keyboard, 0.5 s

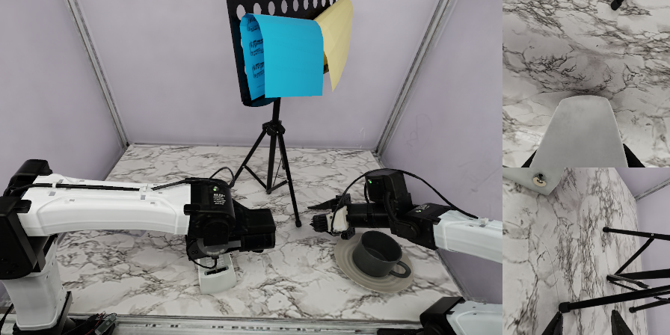R 173 491 402, -77 50 39, -12 -72 69, 40. L -84 484 325, -17 83 54, 96 2 27, 58. Camera 633, 1 64 77, 100 -2 0

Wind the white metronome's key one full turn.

R> a64 f1 s2 i17 q9 j3 L> a16 r45 w16 i3 e6 l4 x40
